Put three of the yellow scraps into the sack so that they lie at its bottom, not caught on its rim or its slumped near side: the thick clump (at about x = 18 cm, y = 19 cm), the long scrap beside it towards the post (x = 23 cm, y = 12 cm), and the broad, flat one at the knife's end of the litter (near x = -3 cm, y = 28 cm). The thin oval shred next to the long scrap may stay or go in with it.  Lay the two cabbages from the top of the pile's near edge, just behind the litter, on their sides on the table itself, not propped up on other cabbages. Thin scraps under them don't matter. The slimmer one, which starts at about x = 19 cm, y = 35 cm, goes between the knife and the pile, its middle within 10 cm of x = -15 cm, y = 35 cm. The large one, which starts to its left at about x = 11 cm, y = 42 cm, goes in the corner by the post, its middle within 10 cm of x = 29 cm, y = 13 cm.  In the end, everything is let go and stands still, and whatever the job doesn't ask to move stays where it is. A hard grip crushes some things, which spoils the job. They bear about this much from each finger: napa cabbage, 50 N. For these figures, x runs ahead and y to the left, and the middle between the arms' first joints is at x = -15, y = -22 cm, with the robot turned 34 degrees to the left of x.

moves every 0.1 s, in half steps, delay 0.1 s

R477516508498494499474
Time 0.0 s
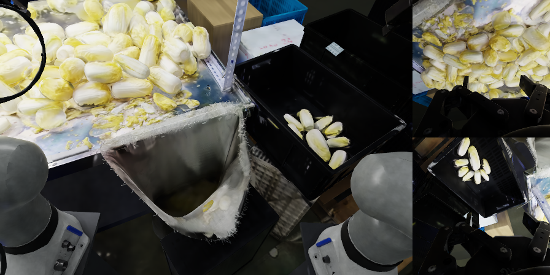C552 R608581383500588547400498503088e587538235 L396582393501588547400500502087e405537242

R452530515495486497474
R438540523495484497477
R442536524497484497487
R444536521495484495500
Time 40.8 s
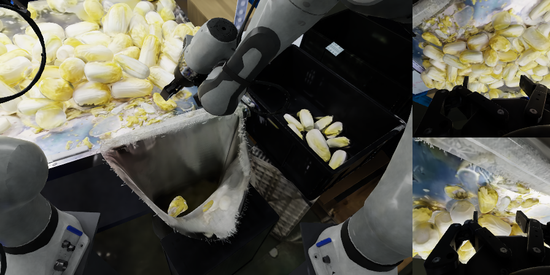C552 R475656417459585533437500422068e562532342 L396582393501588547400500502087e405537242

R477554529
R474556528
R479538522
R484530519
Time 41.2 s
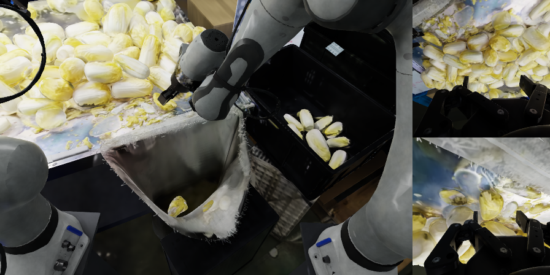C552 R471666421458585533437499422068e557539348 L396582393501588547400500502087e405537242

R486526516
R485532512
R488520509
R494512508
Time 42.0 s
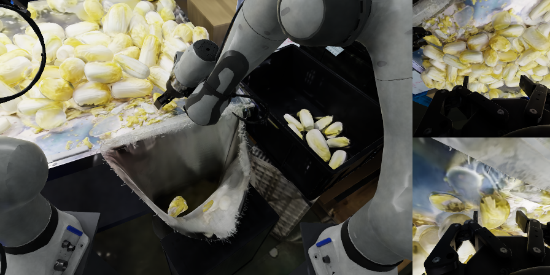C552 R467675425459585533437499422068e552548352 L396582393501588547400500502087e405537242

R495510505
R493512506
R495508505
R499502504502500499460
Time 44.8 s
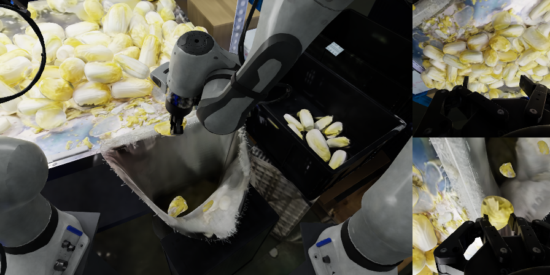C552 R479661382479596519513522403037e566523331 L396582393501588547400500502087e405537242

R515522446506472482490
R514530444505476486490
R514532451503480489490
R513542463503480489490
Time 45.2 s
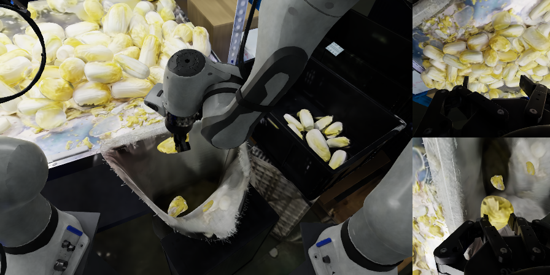C552 R482666370487597519535522409037e564523329 L396582393501588547400500502087e405537242

R509552471505476486490
R507556473505480488490
R500556485504488493490
R498560494503490495490
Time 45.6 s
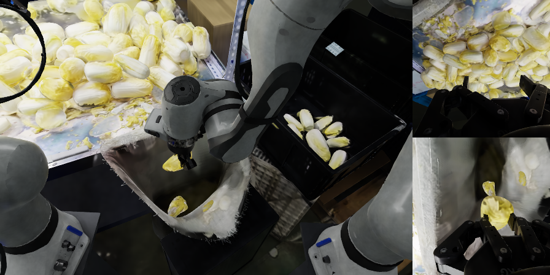C552 R485676363493598520551520416037e559526332 L396582393501588547400500502087e405537242

R498572494501490496490
R496546499
R492542508
R493550512
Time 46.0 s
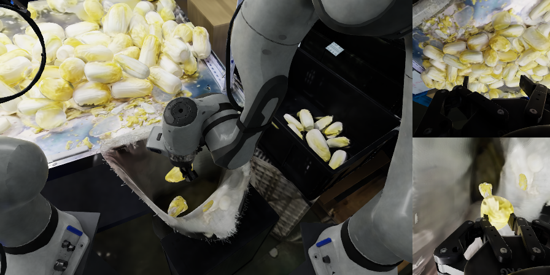C552 R485688362495598520556519419037e551534337 L396582393501588547400500502087e405537242

R492576510
R491556506
R489544513
R491550513
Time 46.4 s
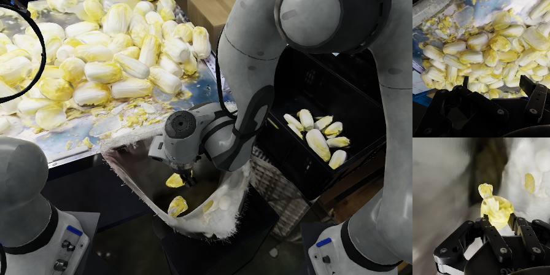C552 R485700363495598520556519419037e545543341 L396582393501588547400500502087e405537242

R491576513
R490556511
R489546513
R491550513
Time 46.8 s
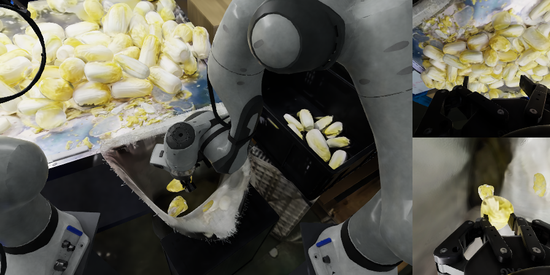C552 R484712365495598520555519419037e539553345 L396582393501588547400500502087e405537242

R491576513
R492556508
R489546513
R491550513
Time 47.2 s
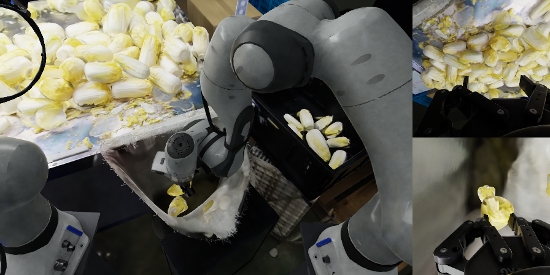C552 R483724367495598520555519419037e534564347 L396582393501588547400500502087e405537242

R491576513
R492556508
R490544515
R490550517
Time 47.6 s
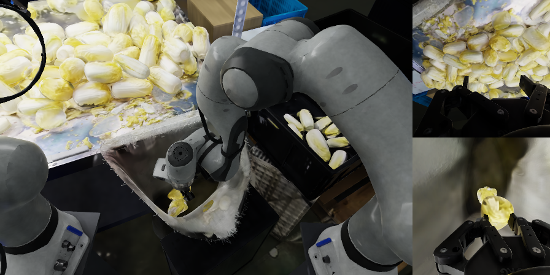C552 R482736369495598520556519419037e531575349 L396582393501588547400500502087e405537242

R490576515
R492552508
R489540513
R490546517
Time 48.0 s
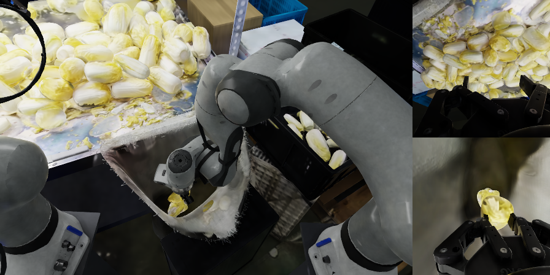C552 R481747371495598520555519419037e530587350 L396582393501588547400500502087e405537242

R490570517
R489578513
R486562518
R488552516
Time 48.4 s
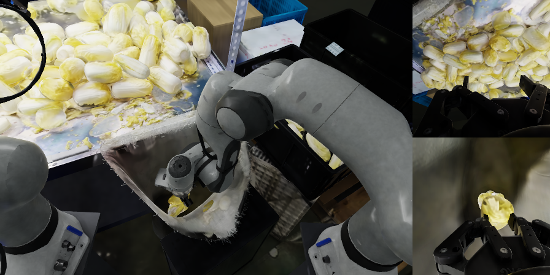C552 R480760374495598520556519419037e531599351 L396582393501588547400500502087e405537242

R490546511
R490536509
R491528506
R493524506
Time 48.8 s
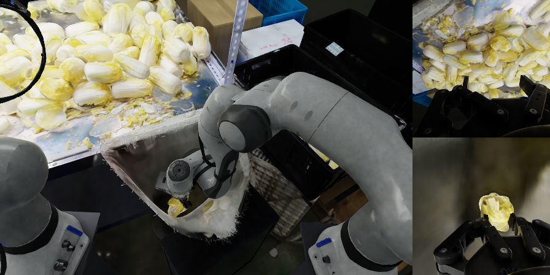C552 R479768376495598520556520419037e533609351 L396582393501588547400500502087e405537242

R495520505
R495514505
R495512503
R495512503
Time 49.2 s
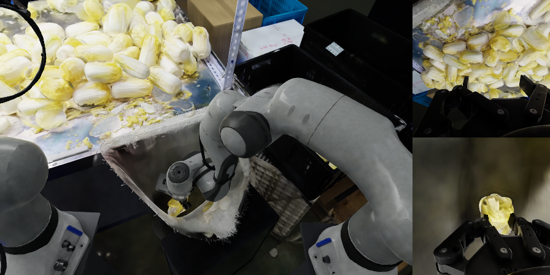C552 R478772376495598520556520419036e534613350 L396582393501588547400500502087e405537242

R497516503
R497514503
R497506503500502500525
R497500503500502500526
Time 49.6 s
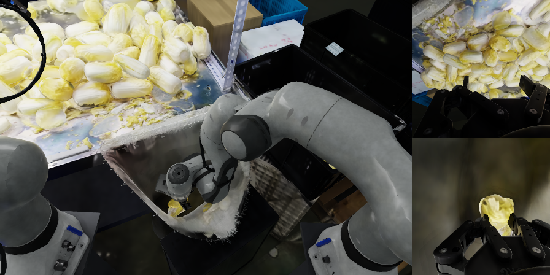C552 R478774377495598520555520419036e535616350 L396582393501588547400500502087e405537242

R498500501500500500526
R499500502500500500519e494500493
R499500502500500500509e494500493
hold
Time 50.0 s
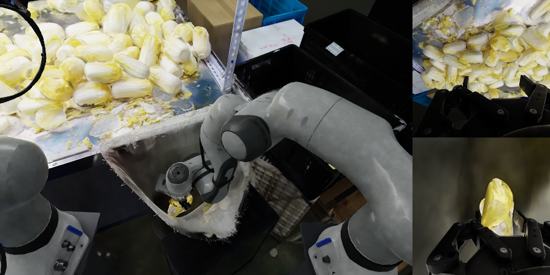C552 R478774377495598520555519419062e535616350 L396582393501588547400500502087e405537242

hold
hold
hold
hold
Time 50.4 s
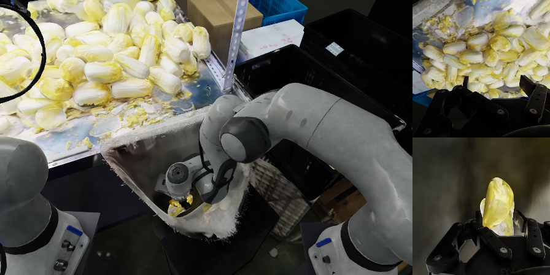C552 R478774377495598520555520419062e534615349 L396582393501588547400500502087e406537243

hold
R503474495 L513516517495492497489
R506448490 L523532533493482496489
R511426487 L534542551491478496492
R512426484 L535540553491476496500
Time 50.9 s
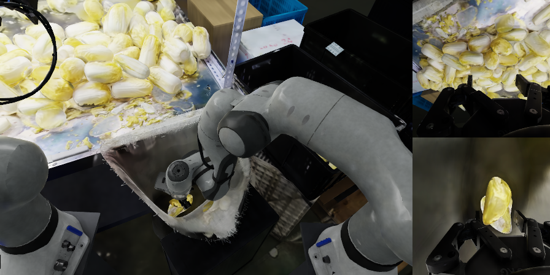C552 R478765376494598520555520419062e532607350 L400588398498590543400503491076e407531250

R512438482 L528534544490478494500
R512438482 L528532542491480496500
R510434485 L526532543493480496500
R512430482 L528536544493478496500
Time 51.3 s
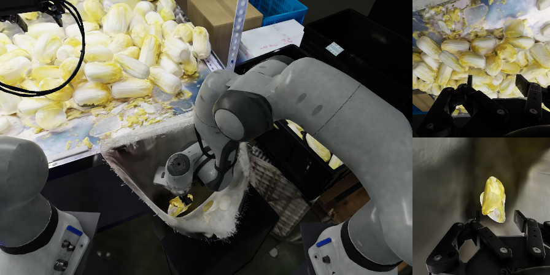C552 R480754373495598520555520419062e529594349 L405594406496593537403505477076e410522262

R507454488 L518524528495486497500
R509456487 L518522528493488498500
R509448487 L523526533492482494500
R509426485 L533540545490478494500
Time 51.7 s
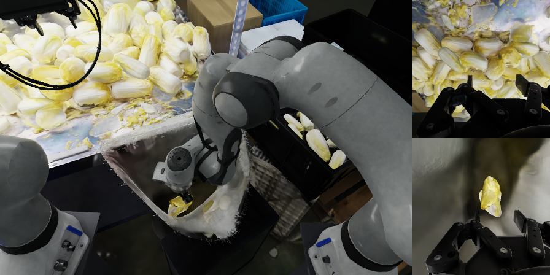C552 R481743370495598520555520419062e529582347 L410600412494594532407506465076e412516273

R506446492 L522526536495486497500
R510456489 L516520529495486497500
R509452485 L518524530493482496500
R507426486 L533540545489480497500
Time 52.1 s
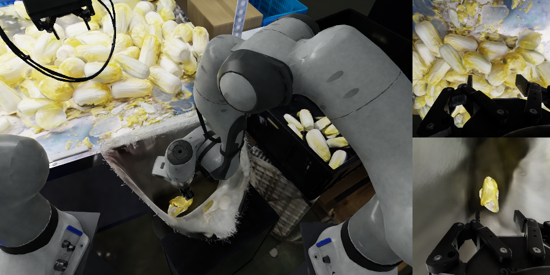C552 R482731369495598520555520419062e530570345 L415606419494596527412508453076e413512286

R506446492 L522526536493486498500
R508456490 L516520531495486497500
R507452488 L520526530493482496500
R507426488 L535542545490480494500
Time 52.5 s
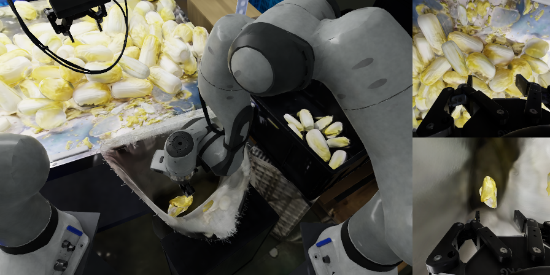C552 R482720367494598520555520419062e534559344 L419612426494598521419507442076e414511299

R508446492 L522528536493488498500
R509456487 L514520529496488499500
R507452486 L520524530493480498500
R507426488 L533540545491478496500
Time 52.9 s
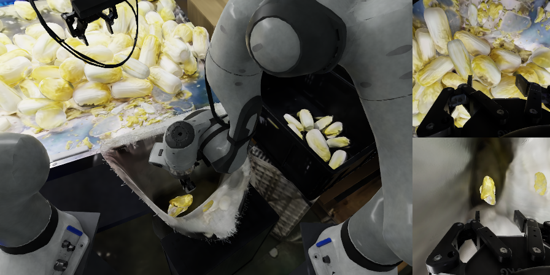C552 R483708365494598520555520419062e539549341 L425619432495599515427506432076e413511312

R508446492 L520528536493488498500
R509458487 L516520529493488498500
R507452486 L522522529493482496500
R509426487 L533540545490480494500
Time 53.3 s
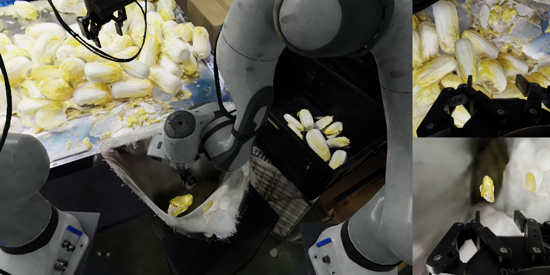C552 R484695362494598520555520419062e546538337 L430625440496600509437504422076e412514326

R510446491 L521532534493486498500
R509458487 L518522530493486498500
R505452486 L525522533493482496500
R507432488 L530538542490482494500
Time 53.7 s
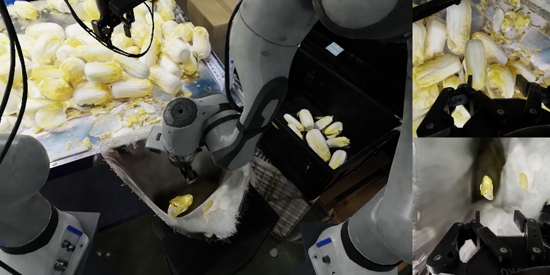C552 R485685361494598520555520419062e552531333 L434631446498600504446502416076e411517336

R510450489 L519532532493488498500
R507470488 L505504511498494501500
R504476493 L502490499
R505468495 L499498498
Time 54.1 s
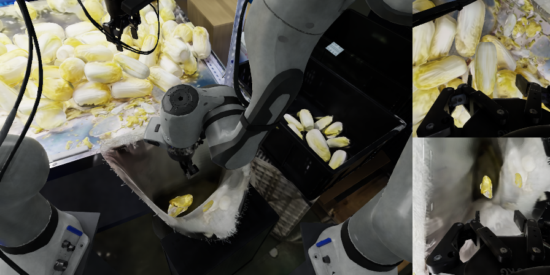C552 R486675359494598520555520419062e559524328 L438636451500600500452500412076e411522345

R506472492 L499504498
R504482493
R503488497
R503488497
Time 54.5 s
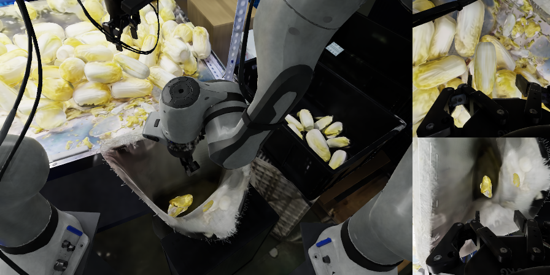C552 R486670358494598520555520419062e562521324 L438636451500600500452500412076e411522344

R503486495
R503484495
R503486497
R503492497
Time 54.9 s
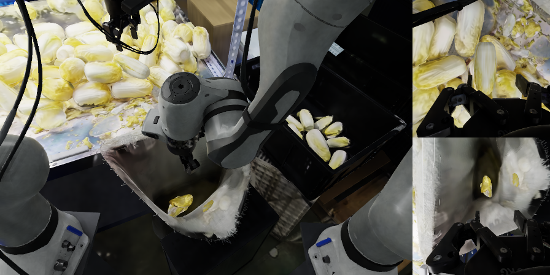C552 R486667357494598521555520419062e564520322 L438636451500600500453500412076e412522344

R503498497
hold
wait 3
L501520504
L503542510500504500500
